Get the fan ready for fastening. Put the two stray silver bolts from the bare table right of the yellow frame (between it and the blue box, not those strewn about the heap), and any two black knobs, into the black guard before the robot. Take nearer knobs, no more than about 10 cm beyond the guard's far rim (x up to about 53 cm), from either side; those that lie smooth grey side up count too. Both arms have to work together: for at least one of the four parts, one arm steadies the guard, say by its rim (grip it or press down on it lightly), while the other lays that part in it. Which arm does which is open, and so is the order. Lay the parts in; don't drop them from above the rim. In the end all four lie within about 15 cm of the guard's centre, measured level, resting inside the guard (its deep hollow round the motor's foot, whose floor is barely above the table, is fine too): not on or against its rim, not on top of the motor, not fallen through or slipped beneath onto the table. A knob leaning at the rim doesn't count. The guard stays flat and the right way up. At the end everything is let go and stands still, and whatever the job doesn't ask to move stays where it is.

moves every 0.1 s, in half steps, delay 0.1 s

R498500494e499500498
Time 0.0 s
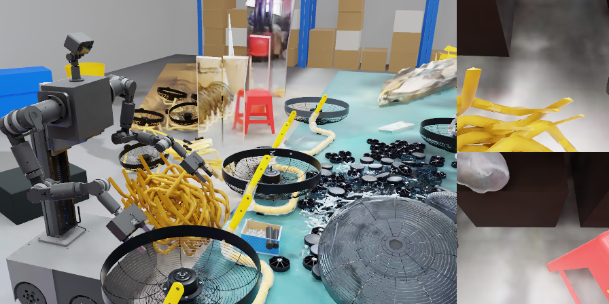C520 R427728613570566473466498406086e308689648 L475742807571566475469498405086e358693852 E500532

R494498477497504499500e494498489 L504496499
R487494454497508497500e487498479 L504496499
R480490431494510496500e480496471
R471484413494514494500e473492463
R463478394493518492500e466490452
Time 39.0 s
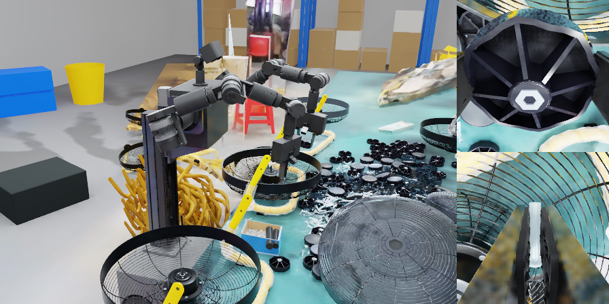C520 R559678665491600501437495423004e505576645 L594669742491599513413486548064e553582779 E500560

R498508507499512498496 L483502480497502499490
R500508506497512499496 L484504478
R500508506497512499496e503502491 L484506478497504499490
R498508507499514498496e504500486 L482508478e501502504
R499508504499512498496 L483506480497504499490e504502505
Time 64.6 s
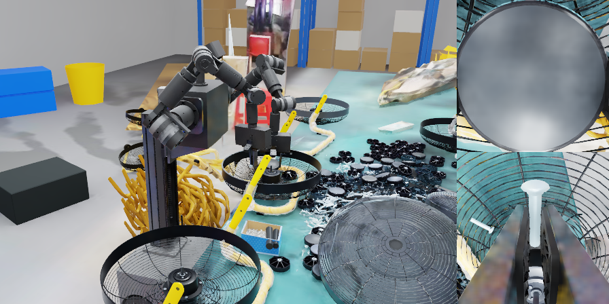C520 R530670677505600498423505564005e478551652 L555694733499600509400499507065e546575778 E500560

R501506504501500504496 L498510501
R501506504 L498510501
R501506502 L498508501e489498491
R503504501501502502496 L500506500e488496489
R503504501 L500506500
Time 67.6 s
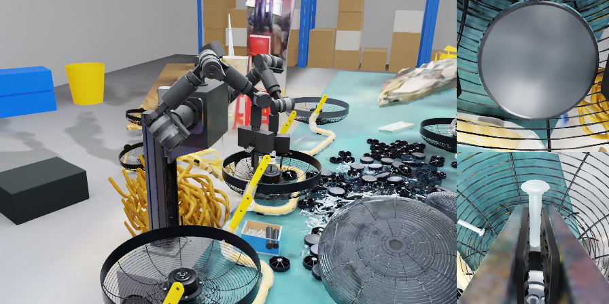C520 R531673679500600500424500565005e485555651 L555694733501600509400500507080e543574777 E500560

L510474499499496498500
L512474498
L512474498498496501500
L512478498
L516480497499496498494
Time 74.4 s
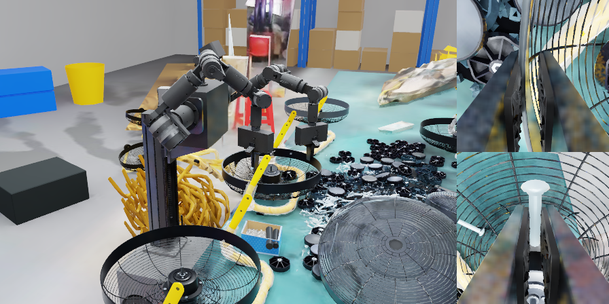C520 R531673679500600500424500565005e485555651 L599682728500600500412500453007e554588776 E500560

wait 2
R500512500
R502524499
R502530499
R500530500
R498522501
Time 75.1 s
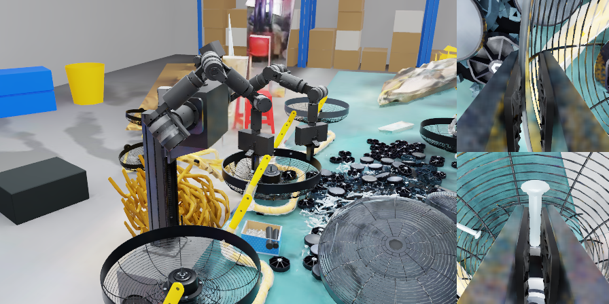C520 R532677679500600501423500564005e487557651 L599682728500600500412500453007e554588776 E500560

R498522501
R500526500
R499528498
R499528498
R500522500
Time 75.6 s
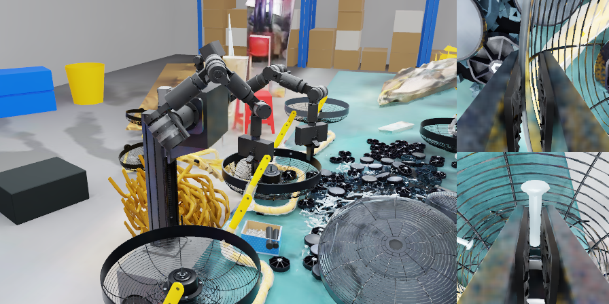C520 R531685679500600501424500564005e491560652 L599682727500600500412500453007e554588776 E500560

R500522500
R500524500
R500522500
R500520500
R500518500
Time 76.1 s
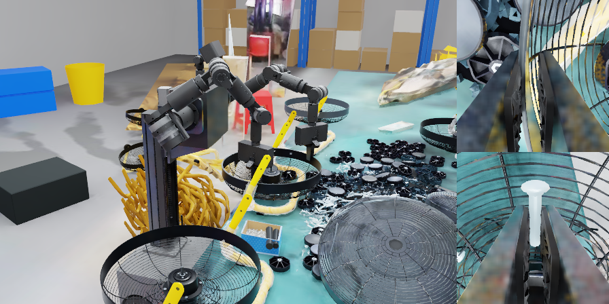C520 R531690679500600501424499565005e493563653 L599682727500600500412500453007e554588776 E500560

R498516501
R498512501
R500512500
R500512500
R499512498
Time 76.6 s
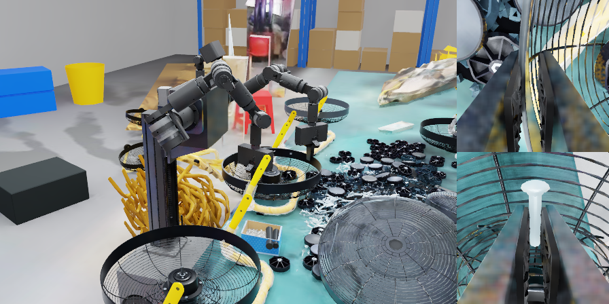C520 R531693679500600501424499565005e495564653 L599682727500600500412500453007e554588776 E500560

R499510498
R500510500
R500508500
R500508500
R500506500
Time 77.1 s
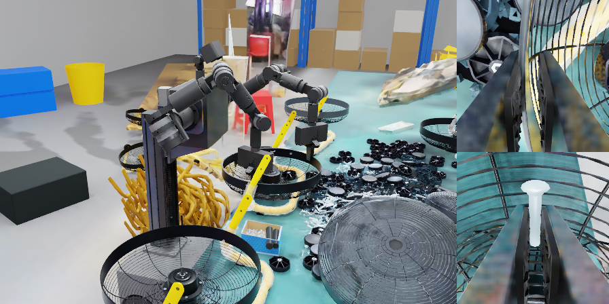C520 R531696679500600501424499565005e497566653 L599682727500600500412500453007e554588776 E500560

R500506500
R500506500
R500506500
R500506500
R500506500
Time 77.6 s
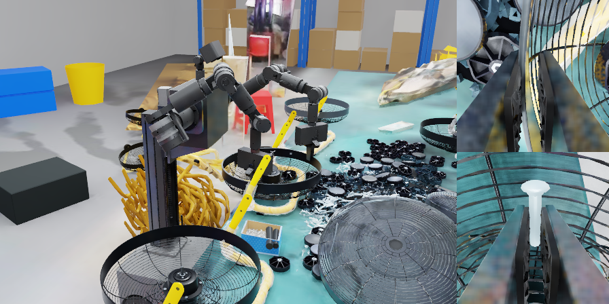C520 R531697679499600501424499565005e497567654 L599682727500600500412500453007e554588776 E500560

R500506500
R500508500
R499508498e508506491
R500506500
R500502500503500501520
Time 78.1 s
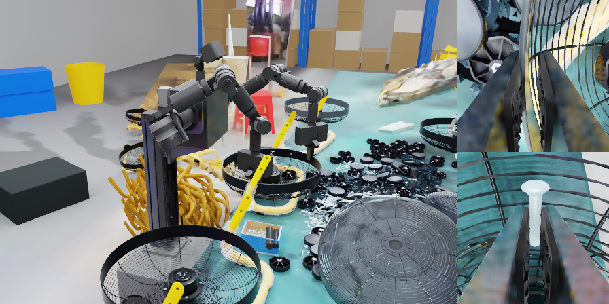C520 R531699678499600500424500565005e498568653 L599682727500600500412500453007e554588776 E500560

R500500500501500502520
R500500500500500500508
hold
hold
hold
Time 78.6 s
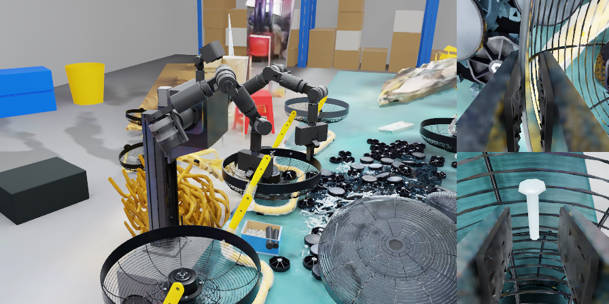C520 R531700679499600501424499565024e499568652 L599682727500600500412500453007e554588776 E500560

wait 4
R500488500
R500476500
R502472499
R502474499
R500474500500500500510 L500500500502500499528
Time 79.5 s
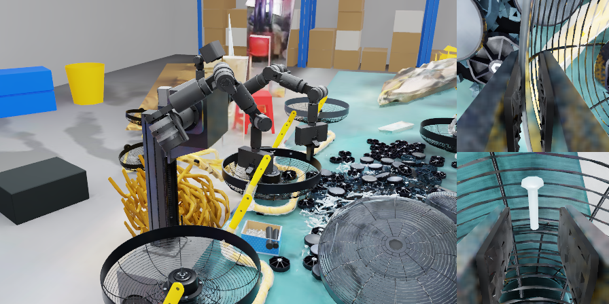C520 R531695678499600501424499565024e497566652 L599682727500600500412500453007e554588776 E500560

R500472500500500500510 L500500500502500499528
R500472500 L503500501500502500510
R500472500
R500472500
R500472500500500500510 L500488500500500500508
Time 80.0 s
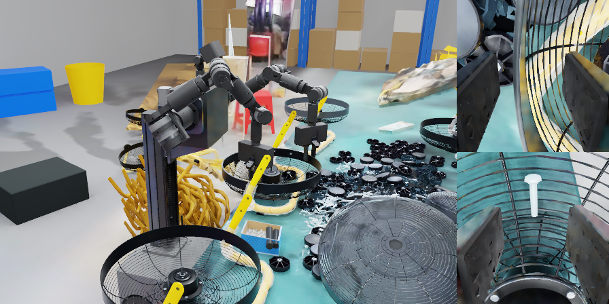C520 R531688678499600501424499565033e493562651 L599682727500600500412500452035e554588776 E500560

R501472502500500500510 L500478500500500500508
R503472501 L500474500
R502472499 L500472500
R500474500500500500512 L500472500500500500514
R500476500500500500512 L496472501500500500514
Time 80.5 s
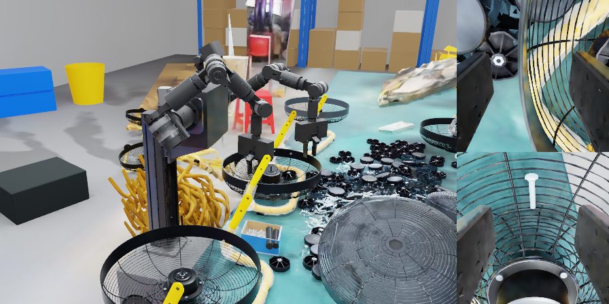C520 R531681678499600500424499565047e490559650 L598677728500600500412500452047e553586776 E500560

R500476500 L496472501
R500476500 L496472501
R500478500 L497474503
R500478500500500500515 L493474504500500500514
R500476500500500500515 L487474504500500500514e483474499
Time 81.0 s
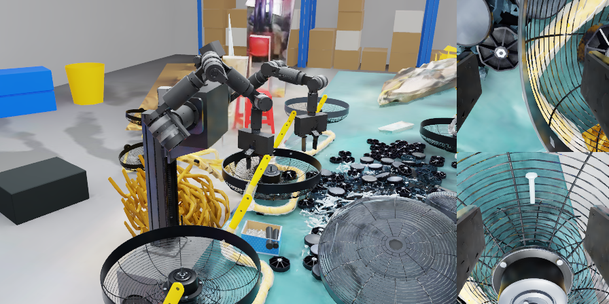C520 R531675678499600500424499565060e487556649 L597670728500600500412500452061e552583777 E500560

R500476500 L487474504e481474500
R500476500 L487474504
R503480501 L489478504
R503490501 L494488502
hold
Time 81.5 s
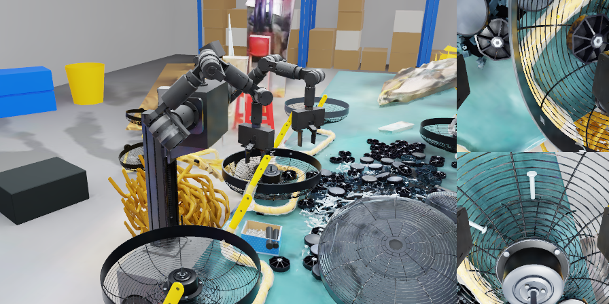C520 R531670678499600500424499565070e484554649 L594664729500600500412500452070e548577777 E500560

hold
hold
hold
hold
hold
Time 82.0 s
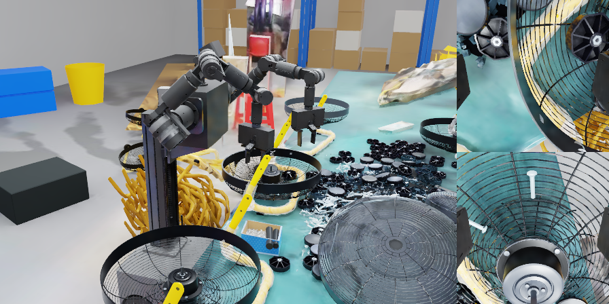C520 R531669678499600500424499565070e484554649 L594664729500600500412500452070e548577778 E500560

hold
hold
hold
hold
hold
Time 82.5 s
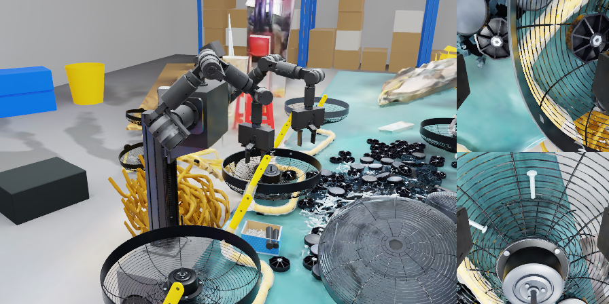C520 R531669678499600500424499565070e484554649 L594664729500600500412500452070e548577778 E500560

hold
hold
hold
hold
hold
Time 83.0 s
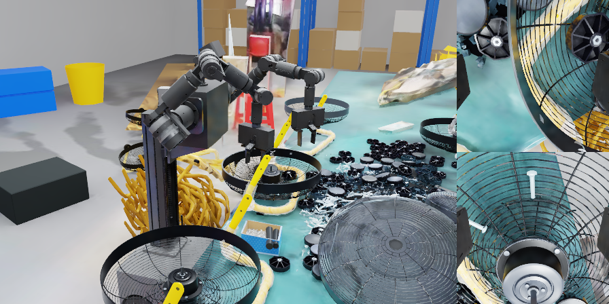C520 R531669678499600500424499565070e484554649 L594664729500600500412500452070e548577778 E500560

done
